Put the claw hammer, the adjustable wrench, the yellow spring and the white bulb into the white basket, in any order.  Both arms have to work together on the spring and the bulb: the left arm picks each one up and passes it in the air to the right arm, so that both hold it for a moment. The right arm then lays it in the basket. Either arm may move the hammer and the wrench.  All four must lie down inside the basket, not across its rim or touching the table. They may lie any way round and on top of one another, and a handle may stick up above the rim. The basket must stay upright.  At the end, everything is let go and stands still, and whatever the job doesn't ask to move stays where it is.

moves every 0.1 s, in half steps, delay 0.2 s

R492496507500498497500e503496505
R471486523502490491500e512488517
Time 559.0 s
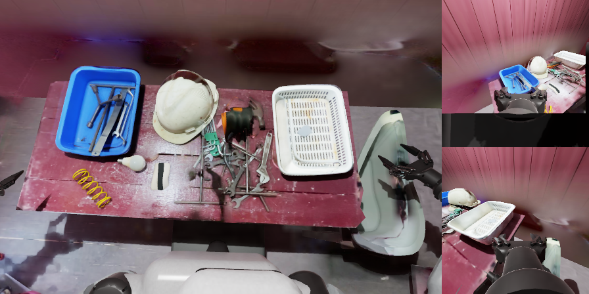C574 R637717312463557573590501544090e622694179 L356677293543557570584502446090e362669170

R441470545502476481500e522472536
R406458563504464470500e533456558
R372446577506454461500e538442574
R342444578507444457500e538428590
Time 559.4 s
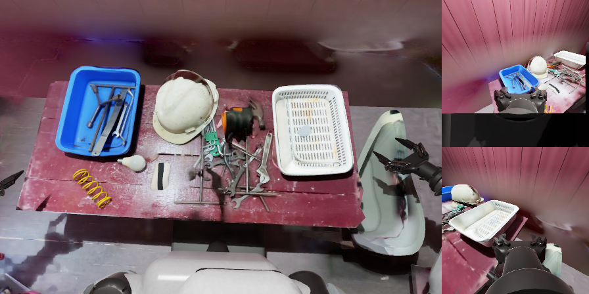C574 R627712320461561569582490556090e626689185 L356677293543557570584502446090e362669170

R320448571507436449500e534412604
R300458555508430445500e525398612
R286470533508426442500e513388618
R283494508506422438500e498380624
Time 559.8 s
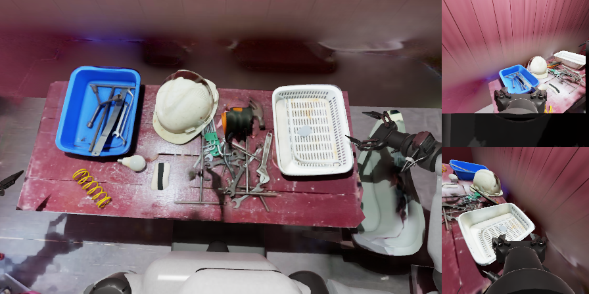C574 R599703332457570557551467579090e631676201 L356677293543557570584502446090e362669170

R287514481504418437500e479372625
R307526456506418435500e462366618
R330540438504418437500e444368611
R360558419500420439500e430372603
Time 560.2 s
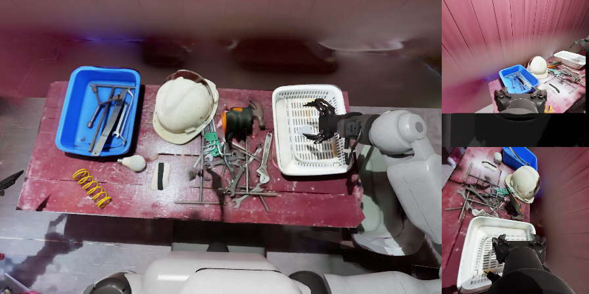C574 R558703332464585538486455588090e630653224 L356677293543557570584502446089e362669170

R393568409499424440500e419380591
R426570404497428443500e409390578
R454568407494436447500e405402567
R480560417493444451500e408416554
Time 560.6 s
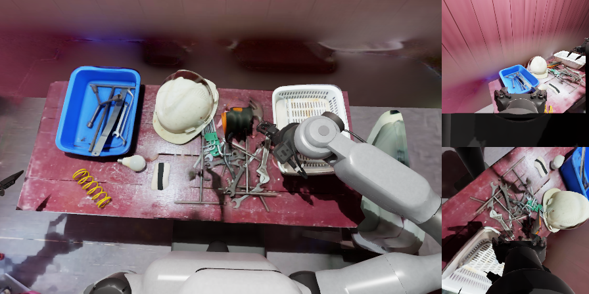C574 R532715316485596524427472563090e617629243 L356677293543557570584502446089e362669170

R496550425494452457500e415432542
R508540439495462465500e429446528
R511528455494472475500e445462517
R509516476497484485500e467476509
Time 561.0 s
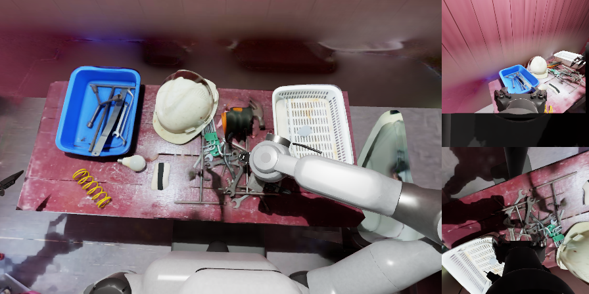C574 R528726300508598518405501532090e601614253 L356677293543557570584502446089e362669170

R503506493501494493500e486490502
hold
hold
hold
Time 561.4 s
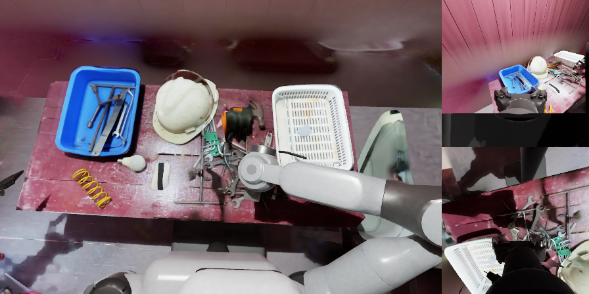C574 R529729296515597518403511523090e594610256 L356677293543557570584502446089e363669170

hold
R507506513510498498460 L500518490497504507486
R513514526518496494460 L501536480490508515486
R520522529522496492460 L502552468487510523490e513456477
R522526533526496490472 L503558464486514527500e517452473
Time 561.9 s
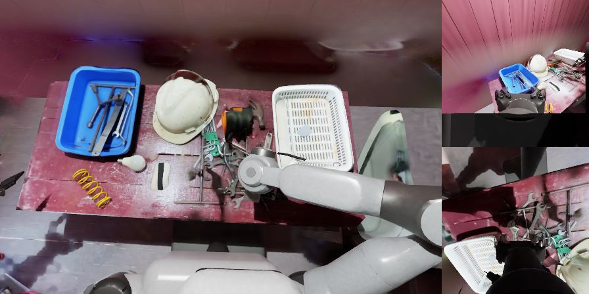C574 R530730299516596523403511522071e593610256 L355679291542560568583505445082e363668169

R521526525520496491484 L503564458483514527500
R517522514515496491493 L506562461484514526500
R514518514515498494500 L506552467487512520500
R513518513512498494500 L506542474489510517500
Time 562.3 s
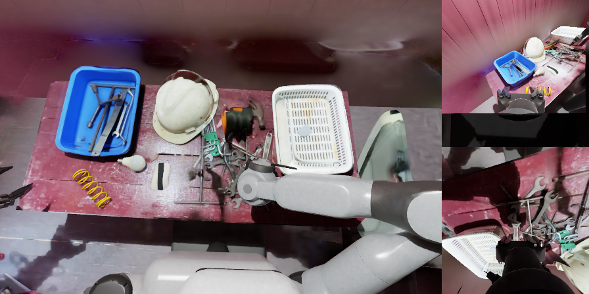C574 R534733306521589540403512522035e589609259 L355691284534574558576514437076e365661165

R513520513509498495500 L503534480492508514500
R512520514509498495500 L504528483493506512500
R511520509 L503528484494504511500
R507518503 L503526484494504511500
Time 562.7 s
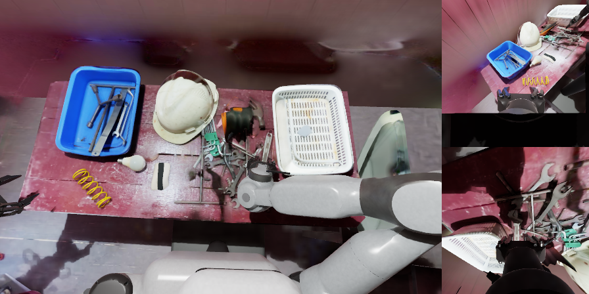C574 R536736310523584550403513522034e585609262 L356699279529582550570518431076e367659163

R505512504 L502516488495504506500
R503508505 L502512494496504505500e499510502
R503508505 L501514493496504505500e499512502
R505506504 L505508497
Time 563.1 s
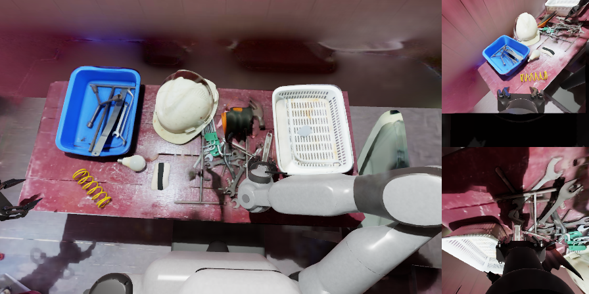C574 R537738311524583550403514522034e583609264 L356704276525585546567520428076e368658161

R505506504 L503506497497502503500
R503508505 L501508496
R505510507 L502508494499502504500
R505510507 L499510494499502504500
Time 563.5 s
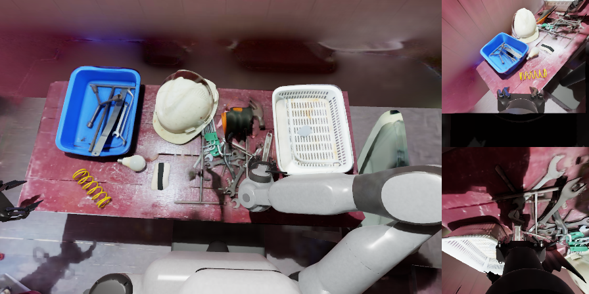C574 R537739311524583550403514522034e583610265 L356705276523586544565520427076e368659161

R505510507 L501510496497502503500
R503510505 L501510493497502503500
R503506503500500500466 L501506496
R503504503500500500466
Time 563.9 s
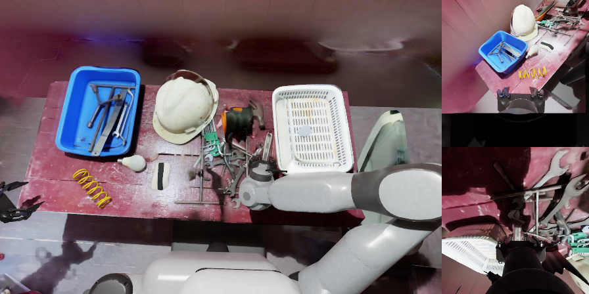C574 R538741312524583550403514522034e583611266 L356707275522587543564521426076e368658161

R502502501500500500477
R502502501500500500482
R502502501500500500482e509508502
R502502501500502500482e509508502
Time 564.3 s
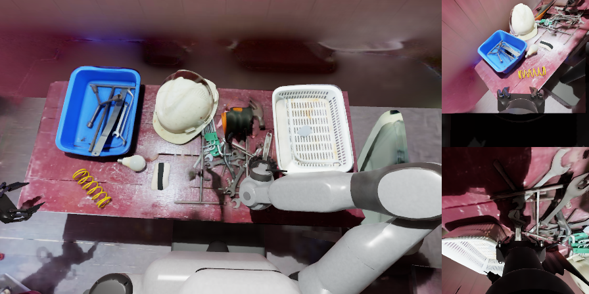C574 R538742313523583551403514521018e583611266 L356707274521588543564521426076e369658161

hold
hold
hold
hold
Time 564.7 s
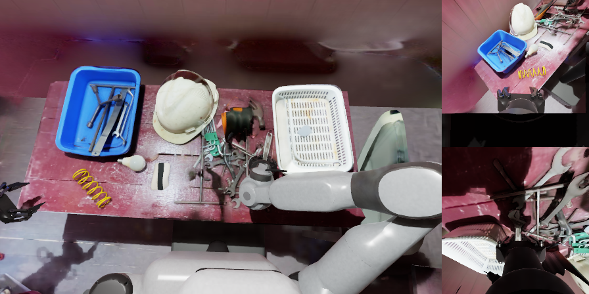C574 R538742313524583551404514522018e584612266 L356708274521588543564521426076e369658161

R497478500
R496456502
R485438516
R474434523
R474420526
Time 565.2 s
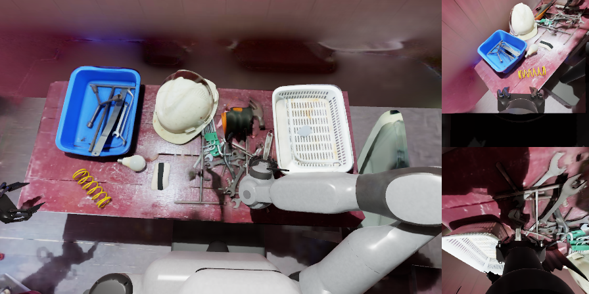C574 R538737312524584549404515522019e585610263 L356708274521588543564521426076e369658161

R477406522
R499398530505496504490
R520396536506492505490
R545428543507492508490
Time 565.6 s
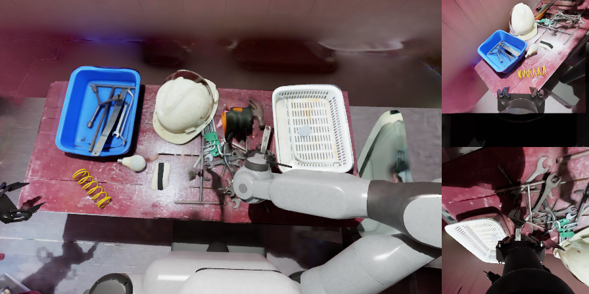C574 R534723315524584549403515521019e588606256 L356708274521588543564521426076e369658161

R552460550505490509490
R562486547502492510490e573538448
R561490549504492508490e566542450
R564492549502490507490
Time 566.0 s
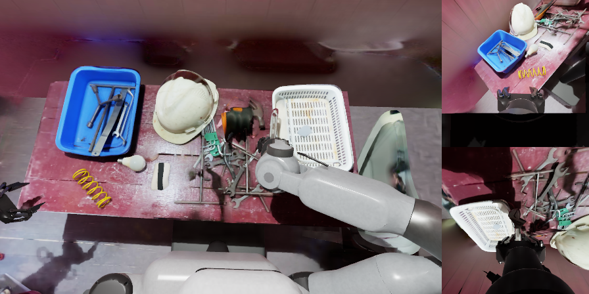C574 R541712322515584552401511512019e602609243 L356708274521588543564521426076e369658161

R561492549502490510490
R561498549502492510490
R562502547504492508490
R553524540502492507490
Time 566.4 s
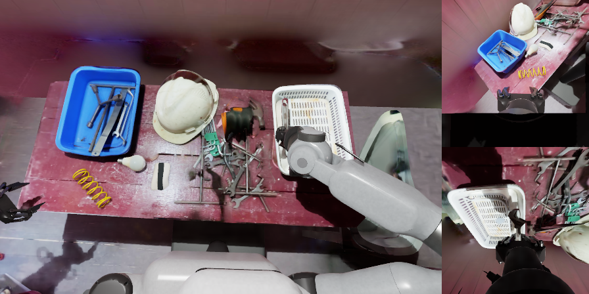C574 R552712331506585553400506502018e614618235 L356708274521588543564521426076e369658161

R542542531501494506490
R524562514
R513570506
R504574498
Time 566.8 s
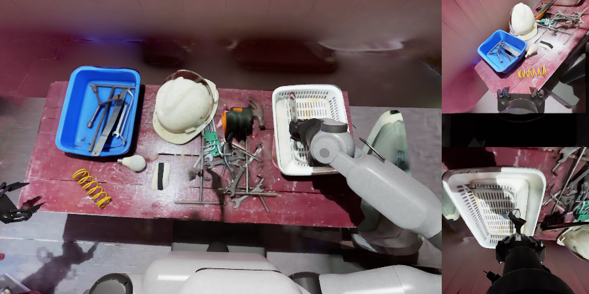C574 R561718339500584554400502496018e621628232 L356708274521588543564521426076e369658161

R501574496
R499560494
R501544496
R498532499
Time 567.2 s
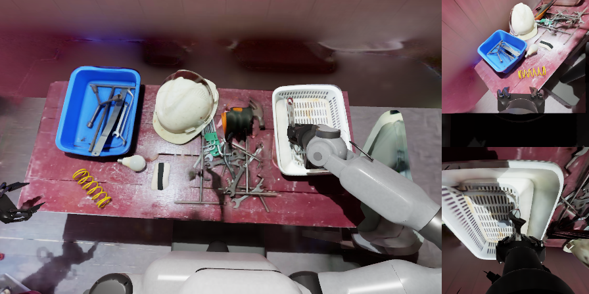C574 R562732339499584554400502496018e622632236 L356708274521588543564521426076e369658161

R500528500
R500516500501500498514
R502506501501500498514
R500498503501498498512
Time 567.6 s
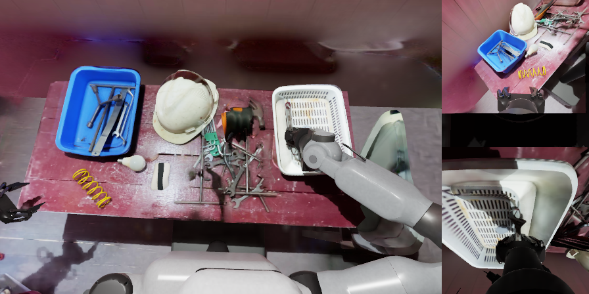C574 R562738339499584554400502496019e621634238 L356708274521588543564521426076e369658161

hold
R500474500
R502450501
R498418506
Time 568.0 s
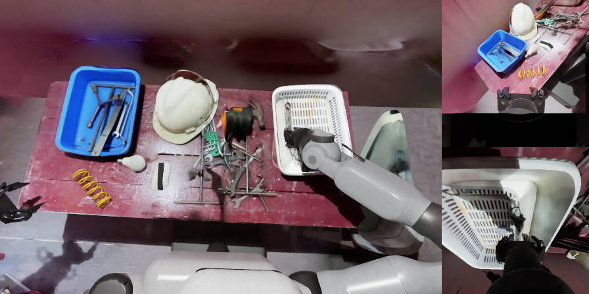C574 R562738339500584554400502496031e621633238 L356708274521588543564521426076e369658161

R498402506
R491392511504500501516
R487392513504502501516
R486410514506500499511e477448484
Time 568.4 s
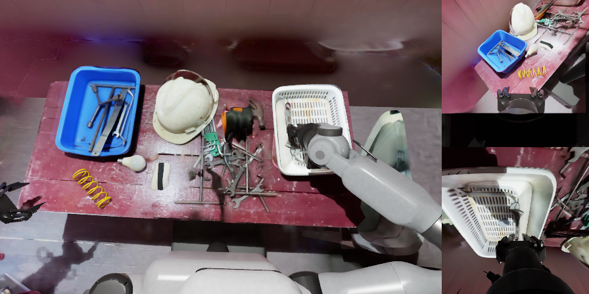C574 R562724338499585553400502496033e621630234 L356708274521588543564521426076e369658161

R487426513e476450488
R498460506
R502482504
R502496501
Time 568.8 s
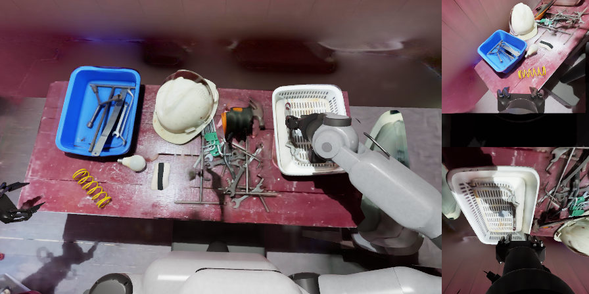C574 R559709340499584554400501496046e618622231 L356708274521588543564521426076e369658161

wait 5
R499500504497502497500e490490512
R487506510488506493500e467474548
R459518516478508490500e437464591
R416532515470504489500e414468623
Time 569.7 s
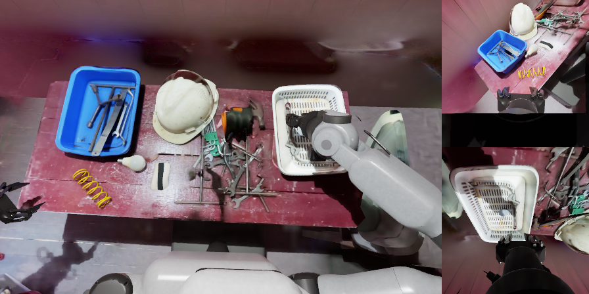C574 R559708340501585553400503498046e615620234 L356708274521588543564521426076e369658161

R382546503466500491500e401486636
R372552490469496493500e407502623
R403542486478494498500e434510583
R453522491490496500500e470508537
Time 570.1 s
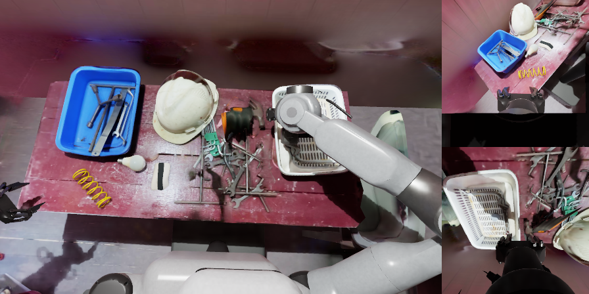C574 R542714341508594534400508501046e601615253 L356708274521588543564521426076e369658161

R490506500
hold
hold
R498504499
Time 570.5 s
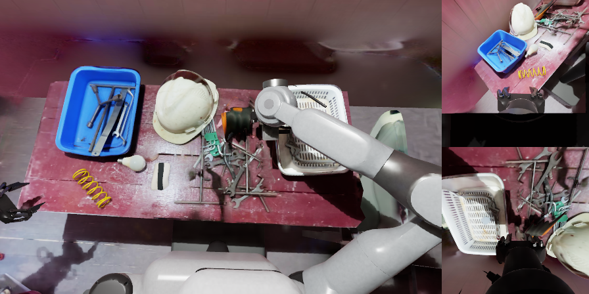C574 R534718340508596528400509499046e594616262 L356708274521588543564521426076e369658161

R498502499
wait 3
R495526496503500493500 L503504503500506503500
R493552497505502484500 L505506504499512504500
R493570492503500484500 L511510509501522506500
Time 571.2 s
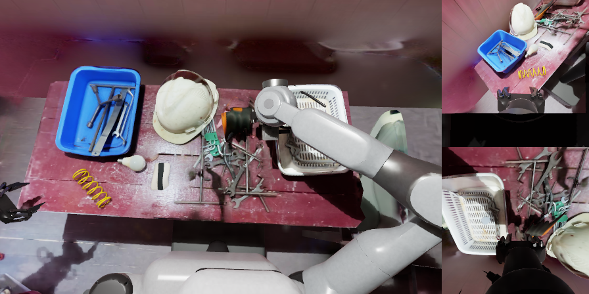C574 R533718340509595529400509499046e593617263 L356708274521588543563521425076e368658161

R498570499502500488500 L516514513502530507500
R506558502 L518516512501534508500
R507548503 L517516514502536510500
R507540508 L517516514502536510500
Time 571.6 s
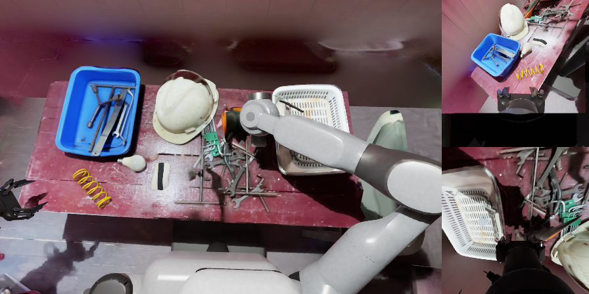C574 R533729341517593531402518501046e588618269 L358710276524589540548525416076e367659163

R507538511 L517518514501534508500
R507540508 L517516514501534508500
R506546505 L517518514502536510500
R500536500497500500460 L517518514502536510500
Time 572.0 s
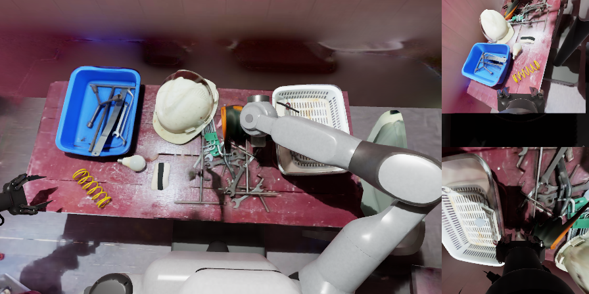C574 R534736343518593532402519501045e587621272 L362713278527590534522529407076e364660168

R500500500500500500460 L500500500500500500500
R500500500500500500465 L500500500500500500500
R497504500500500500484 L499500502502508504500
L506502505
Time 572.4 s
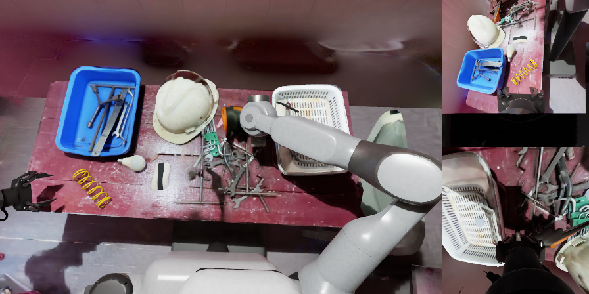C574 R534736344518593532402519501009e587622272 L364715279528591531508530405076e362660171

hold
hold
hold
hold
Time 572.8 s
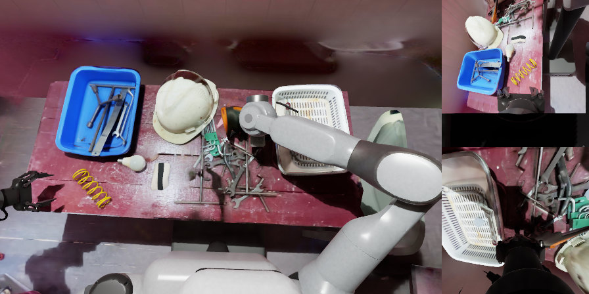C574 R534736344518593532402519501000e587622272 L364716280528591531505531405076e362660171

hold
R515490494501504496500 L503502503500506500500
R528480487502508491500 L505504504500510503500
R534486484503508487500 L507510508502518504500
R534500484504510485500 L511512509501524506500
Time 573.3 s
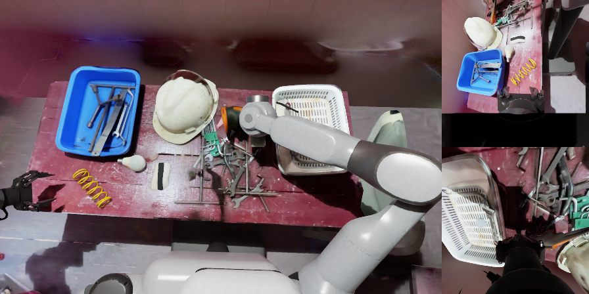C574 R536735343521593531402521504000e586621272 L364716280528591530502531405076e362660171

R521514486500506490500 L514514508501526506500
R509520492 L512514510502526507500
R503524497 L511514509501526508500
R500524497e488500508 L515514510501526506500
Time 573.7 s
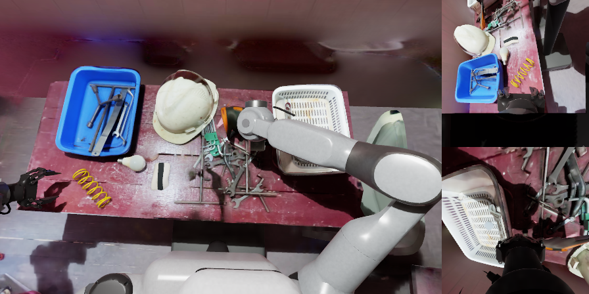C574 R541735340529590532404528509000e585619272 L366718282529592526484532407076e360661175

R490518497e480496509 L517514508501526506500
R483508499 L512514507501526508500
R473502502 L514514508501528508500
R470500502 L515514510501528506500e491514524
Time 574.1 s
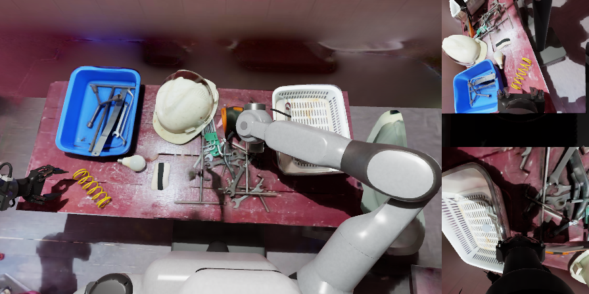C574 R541739340530590531405528509000e582620274 L369721284528593522465531412076e358662179

R468500502 L512512507499522504500e492514519
R468500502 L508508506502514504500
R475482503 L505506504500510503500
R482466501 L506506502500510503500
